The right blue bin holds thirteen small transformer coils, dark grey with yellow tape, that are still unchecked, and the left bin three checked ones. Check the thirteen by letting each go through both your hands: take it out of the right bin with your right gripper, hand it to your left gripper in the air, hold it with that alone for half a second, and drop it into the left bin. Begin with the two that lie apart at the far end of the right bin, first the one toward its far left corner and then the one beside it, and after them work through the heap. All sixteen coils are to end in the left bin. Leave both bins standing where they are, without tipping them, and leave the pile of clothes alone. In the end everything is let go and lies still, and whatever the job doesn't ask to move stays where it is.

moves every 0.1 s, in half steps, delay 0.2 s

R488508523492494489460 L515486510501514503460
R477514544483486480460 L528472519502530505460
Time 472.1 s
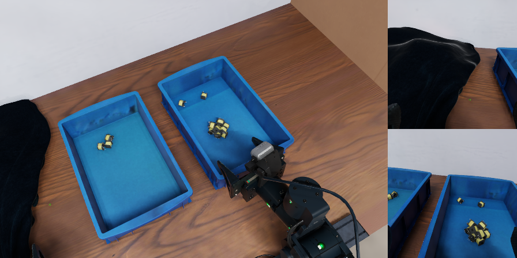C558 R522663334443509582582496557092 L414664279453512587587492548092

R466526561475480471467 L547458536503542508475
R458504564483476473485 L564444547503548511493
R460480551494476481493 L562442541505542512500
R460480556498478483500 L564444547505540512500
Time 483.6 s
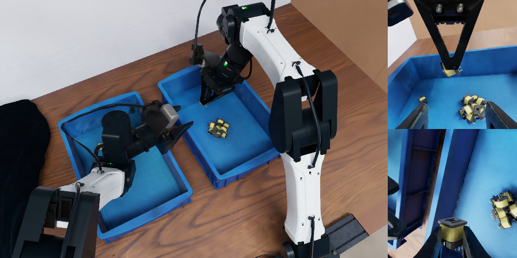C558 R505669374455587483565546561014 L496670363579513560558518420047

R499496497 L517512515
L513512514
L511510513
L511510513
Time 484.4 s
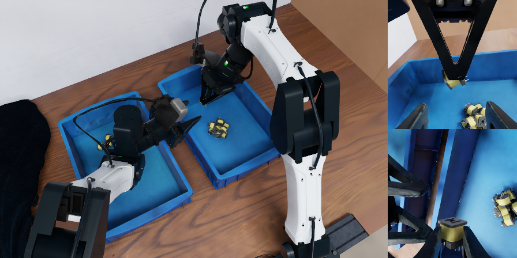C558 R505668373454587483566546560014 L501670368579513560558518421047

L499510502
L499510502
L499510502
L499508502
hold
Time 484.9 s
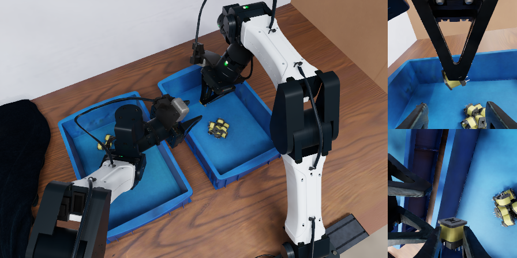C558 R505668373454587483566546559014 L501671368578513561558517421047

hold
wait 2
L510498507
L519496515
L523496516
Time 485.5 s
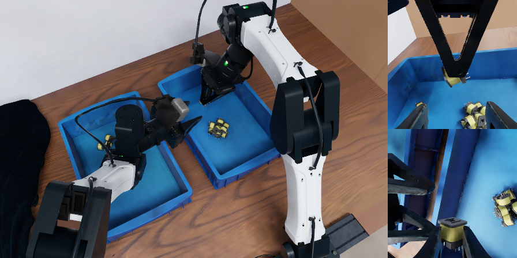C558 R505668373454587483566546559014 L501672369578514561558516421047

L520496513
L515500510
L512500511
L512502511
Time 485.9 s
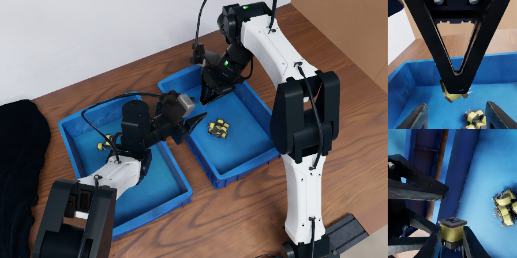C558 R505668373454587483566546559014 L504671371579514560558516420047

L514502512
L515502510
L510502507
L505500503
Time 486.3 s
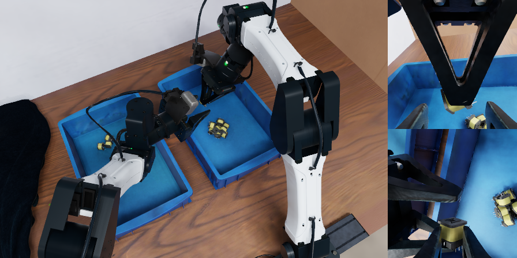C558 R505668373454587483566546559014 L506671373578514560558516420047

hold
hold
hold
L500500500500500500463
L500500500500500500463
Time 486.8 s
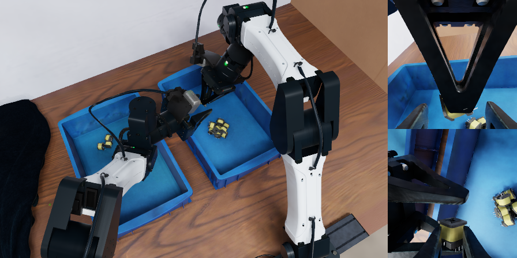C558 R505668373454587483566546559014 L507671374578514561558516421047

L500500500500500500483
L500500500500500500493
L500500500502500501493
L500500500502500501494
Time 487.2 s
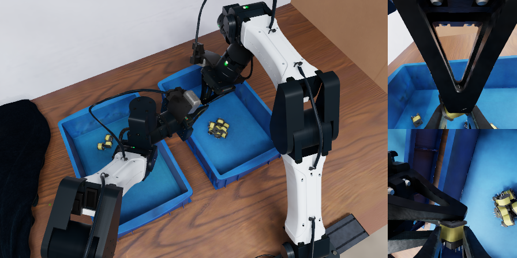C558 R505668373454587483566546560014 L507671373578514560558516420017

hold
hold
hold
hold
